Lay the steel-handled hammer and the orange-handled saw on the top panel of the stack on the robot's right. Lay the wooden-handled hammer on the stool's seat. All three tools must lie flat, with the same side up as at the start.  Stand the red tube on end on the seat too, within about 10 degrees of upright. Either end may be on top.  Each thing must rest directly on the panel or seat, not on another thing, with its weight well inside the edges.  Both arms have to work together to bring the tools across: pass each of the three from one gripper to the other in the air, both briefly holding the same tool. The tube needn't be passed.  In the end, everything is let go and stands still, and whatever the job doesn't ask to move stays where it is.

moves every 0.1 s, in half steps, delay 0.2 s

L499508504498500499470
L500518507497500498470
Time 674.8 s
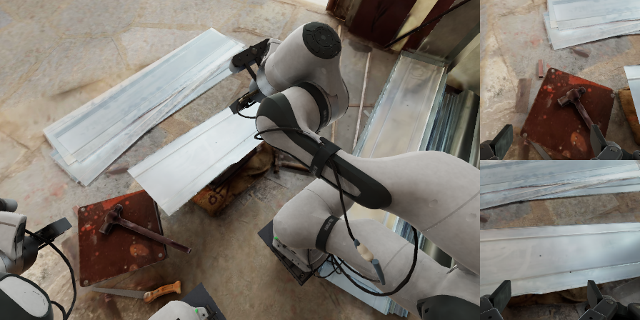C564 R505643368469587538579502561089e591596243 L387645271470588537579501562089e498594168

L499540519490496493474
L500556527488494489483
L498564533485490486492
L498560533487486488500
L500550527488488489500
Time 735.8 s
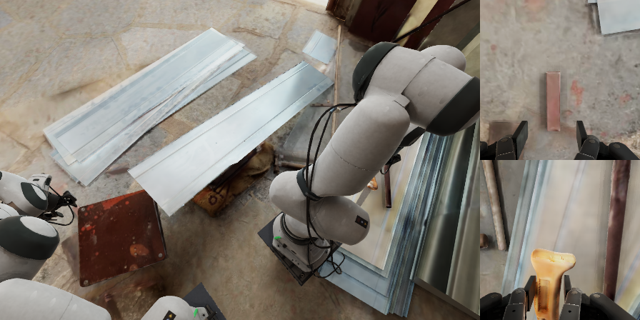C564 R646737357496598483596499472037e581584329 L315754315501600501573499569060e390619251

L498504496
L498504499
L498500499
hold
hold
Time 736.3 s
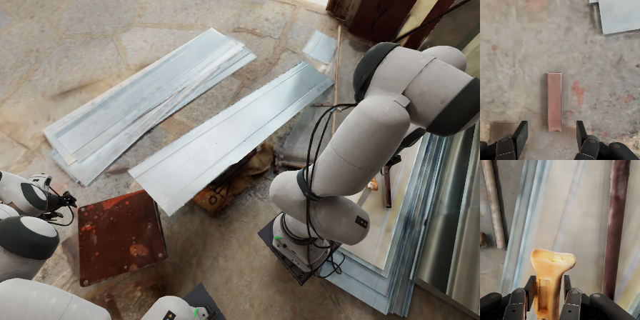C564 R646737357496598483596499473037e581584329 L315755314501600501573499568060e389620251

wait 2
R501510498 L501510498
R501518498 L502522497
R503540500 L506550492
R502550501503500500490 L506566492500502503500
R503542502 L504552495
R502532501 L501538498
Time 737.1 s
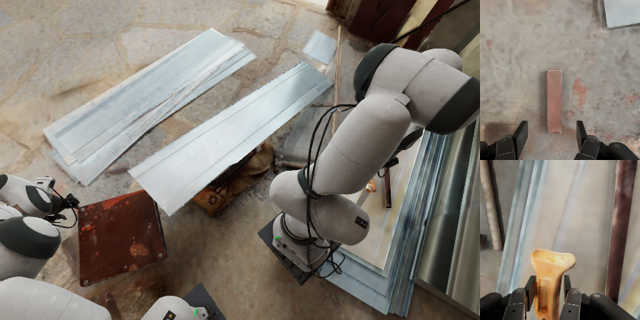C564 R646743356496598482596499473037e583586331 L316761313501600500573499568060e389622251

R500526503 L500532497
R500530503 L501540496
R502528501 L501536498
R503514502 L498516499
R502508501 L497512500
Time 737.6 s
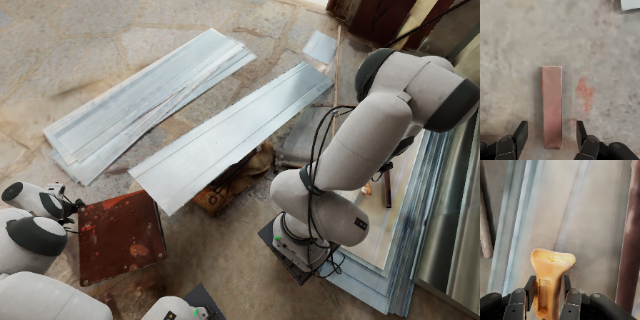C564 R646752356496598483596499473037e587592335 L318772311501600500573499568060e387629253

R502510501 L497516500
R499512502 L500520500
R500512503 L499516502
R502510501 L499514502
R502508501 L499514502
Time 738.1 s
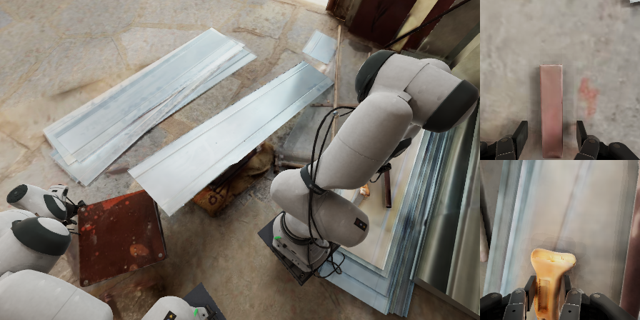C564 R646755356496598483596499473037e589594337 L318776311501600500573499568060e386633253

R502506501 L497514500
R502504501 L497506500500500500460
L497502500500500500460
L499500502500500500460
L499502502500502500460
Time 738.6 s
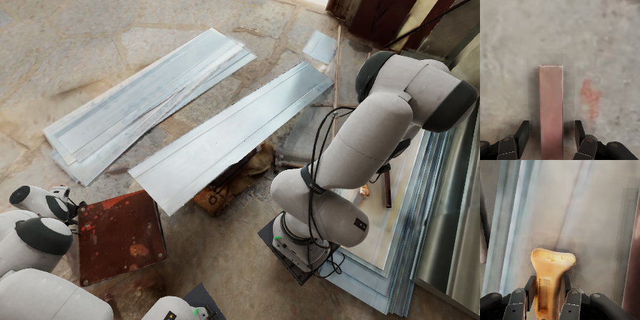C564 R646756356496598483596499473037e589595337 L318778311501600500573500568052e386635254

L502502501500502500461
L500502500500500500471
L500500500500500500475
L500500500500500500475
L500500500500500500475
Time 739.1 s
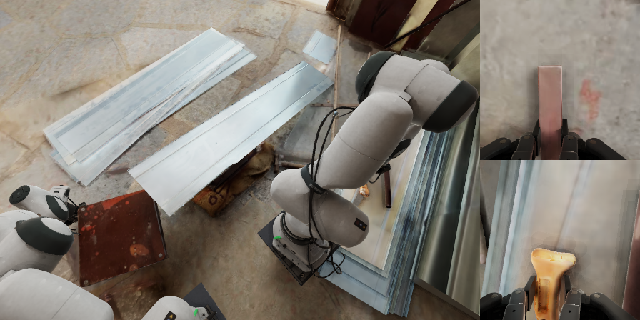C564 R646756356496598483596499473037e590595337 L318778311501600500574500568025e386635254

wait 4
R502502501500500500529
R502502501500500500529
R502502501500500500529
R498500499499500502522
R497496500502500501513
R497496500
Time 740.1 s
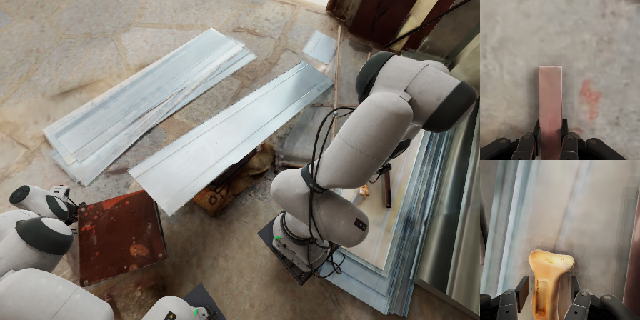C564 R647757356496599483596499473062e590596338 L318778311501600500574500568025e386635254

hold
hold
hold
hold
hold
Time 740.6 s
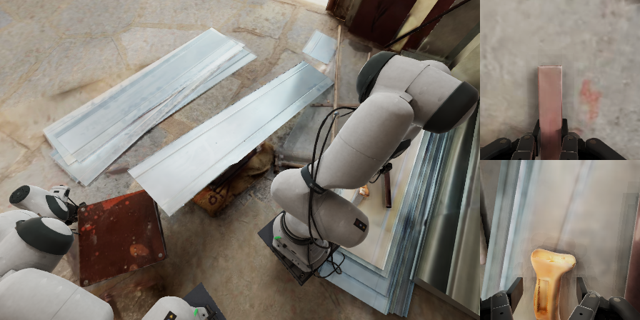C564 R646756356496599484596500473066e590595337 L318778311501600500574500568025e386634254

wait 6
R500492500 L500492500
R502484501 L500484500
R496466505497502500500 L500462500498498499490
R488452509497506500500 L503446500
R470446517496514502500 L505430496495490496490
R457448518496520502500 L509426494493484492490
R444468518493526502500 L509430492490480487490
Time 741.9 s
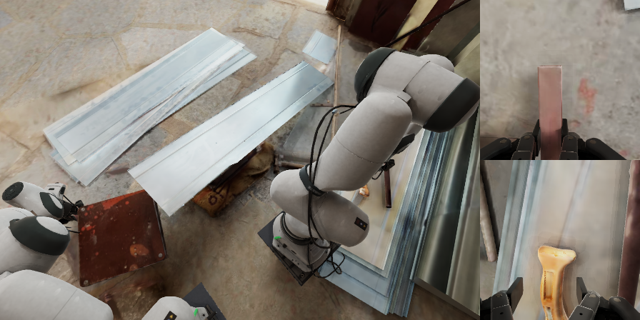C564 R645748358495599484595500469066e586591335 L317771311501600499572500569025e387629253

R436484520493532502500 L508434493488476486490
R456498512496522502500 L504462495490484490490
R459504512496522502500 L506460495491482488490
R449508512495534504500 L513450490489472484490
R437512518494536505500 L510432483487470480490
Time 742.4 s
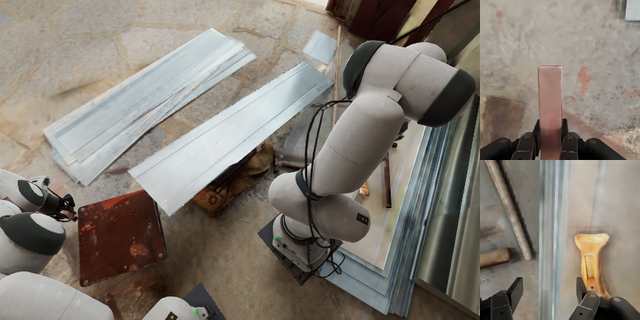C564 R631743363489598481586500448066e578586334 L319756310512599492559500581025e390622253

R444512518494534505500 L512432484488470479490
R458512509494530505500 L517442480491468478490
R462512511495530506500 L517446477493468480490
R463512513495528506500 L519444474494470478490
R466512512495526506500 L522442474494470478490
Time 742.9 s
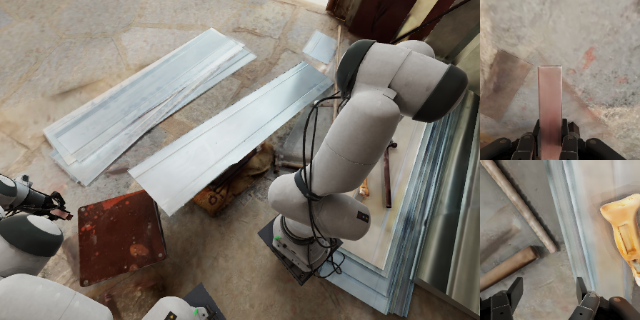C564 R617745366479596481566499424066e576586336 L323741305532594489533500594025e389621251

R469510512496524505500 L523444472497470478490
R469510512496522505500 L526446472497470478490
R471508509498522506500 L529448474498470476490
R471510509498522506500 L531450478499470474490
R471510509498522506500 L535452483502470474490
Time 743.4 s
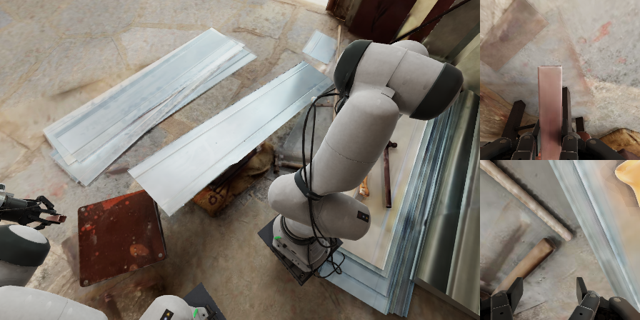C564 R608747368470594483546499411066e575587337 L329727298553585497505500600025e387618245

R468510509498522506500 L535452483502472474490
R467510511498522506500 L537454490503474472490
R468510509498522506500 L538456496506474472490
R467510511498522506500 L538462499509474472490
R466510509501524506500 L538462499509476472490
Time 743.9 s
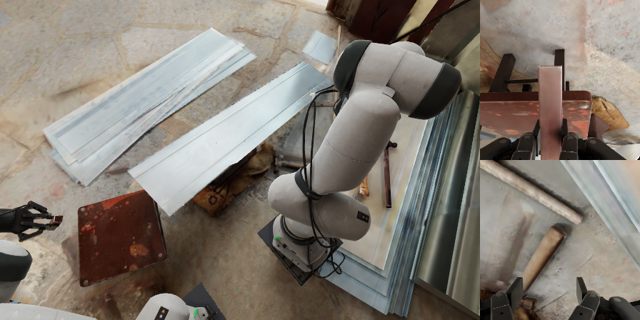C564 R600749370462592489527499404066e575588338 L338715295571569515479500598025e385615238

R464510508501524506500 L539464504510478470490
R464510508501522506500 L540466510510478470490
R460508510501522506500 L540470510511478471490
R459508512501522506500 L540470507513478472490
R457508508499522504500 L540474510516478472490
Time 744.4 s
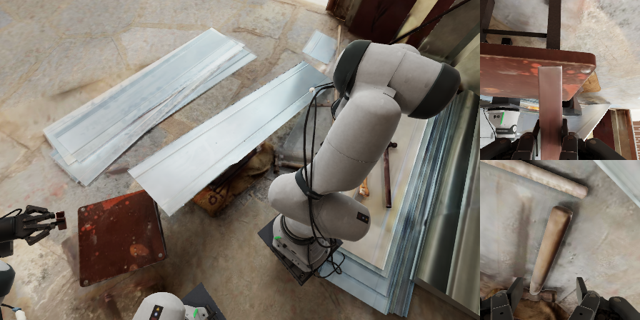C564 R591751372456590497506499400066e576588338 L348707296581546537458500591025e383613230

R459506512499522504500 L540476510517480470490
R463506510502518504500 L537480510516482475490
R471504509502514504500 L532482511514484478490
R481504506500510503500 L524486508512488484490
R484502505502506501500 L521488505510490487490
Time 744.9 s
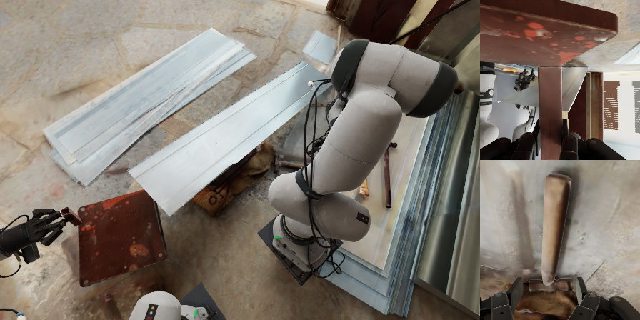C564 R580753374452587506486499401066e575588339 L358701299580516558441501581025e383611224

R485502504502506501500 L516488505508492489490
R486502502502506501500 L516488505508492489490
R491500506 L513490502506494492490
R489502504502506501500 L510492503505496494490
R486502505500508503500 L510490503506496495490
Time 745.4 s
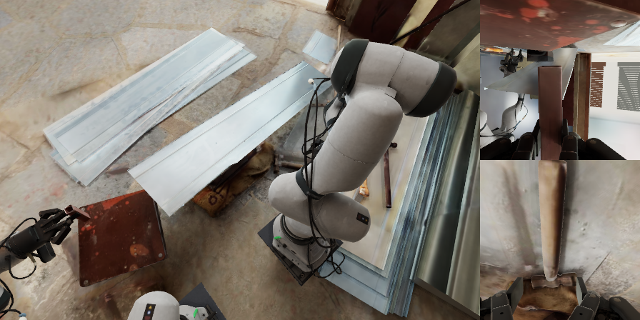C564 R577753375451587508482499402066e574588339 L362700301576505565435501576025e382611221

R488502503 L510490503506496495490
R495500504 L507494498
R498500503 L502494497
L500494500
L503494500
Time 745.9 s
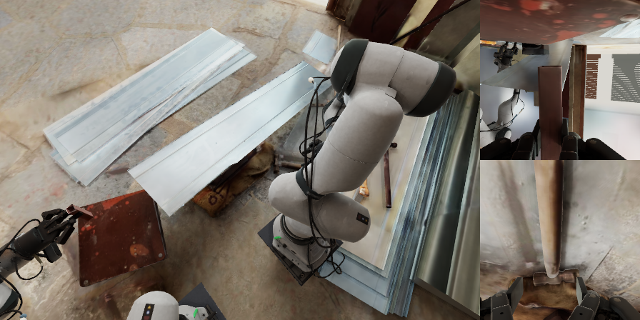C564 R574754375450586510479499402066e574588339 L363699302574500568432500574025e382611220

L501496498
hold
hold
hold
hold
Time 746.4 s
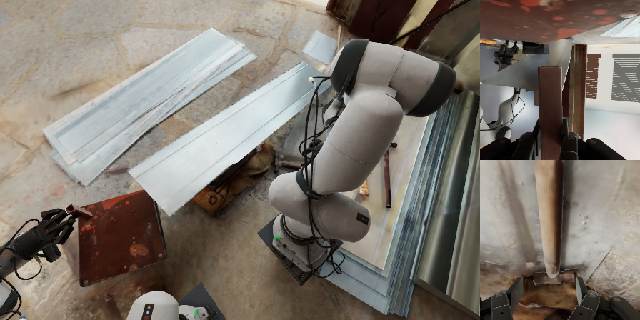C564 R574753375450586510478499402066e575589340 L364699302574499567433500574025e382611220

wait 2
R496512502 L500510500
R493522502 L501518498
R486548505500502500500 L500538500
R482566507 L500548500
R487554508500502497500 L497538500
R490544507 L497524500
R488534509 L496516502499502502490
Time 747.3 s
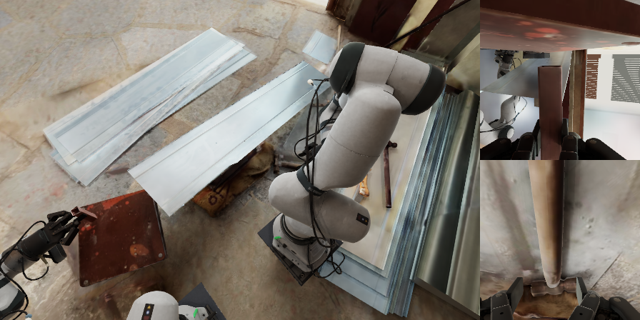C564 R571763376450586511477499403066e577595345 L364706301574499568432501574025e380615220

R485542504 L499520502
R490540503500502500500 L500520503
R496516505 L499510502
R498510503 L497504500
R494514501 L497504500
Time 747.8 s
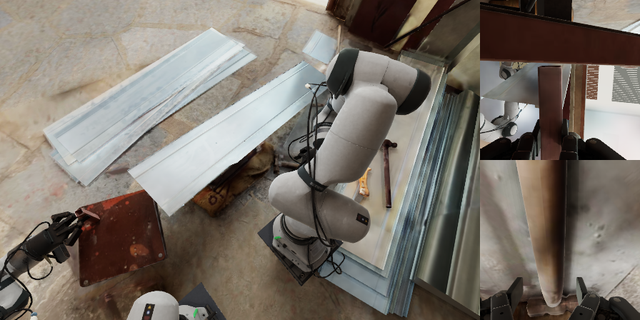C564 R568772378451587511476499403066e579603351 L364710301574500567433501574025e379618221

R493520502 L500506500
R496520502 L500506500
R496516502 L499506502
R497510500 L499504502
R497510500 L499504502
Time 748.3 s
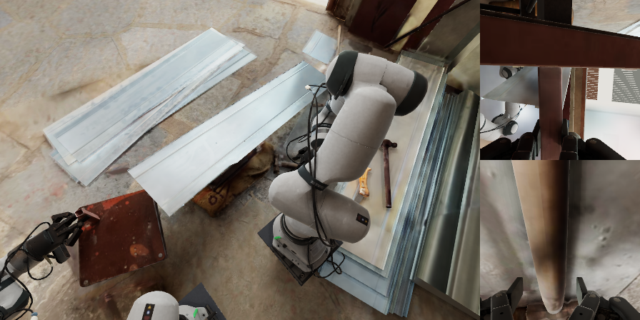C564 R566775378451587512476499403066e580606353 L364710301574500567433501574025e379618221

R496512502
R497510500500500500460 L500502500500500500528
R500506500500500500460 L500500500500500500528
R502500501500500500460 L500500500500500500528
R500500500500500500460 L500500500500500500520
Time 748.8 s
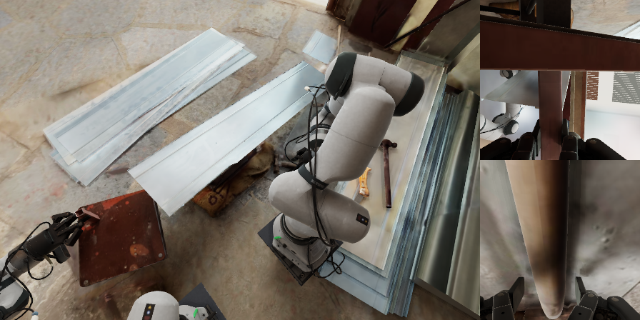C564 R565777378451586512476499403059e580608354 L364711301574500567433501574029e379619221

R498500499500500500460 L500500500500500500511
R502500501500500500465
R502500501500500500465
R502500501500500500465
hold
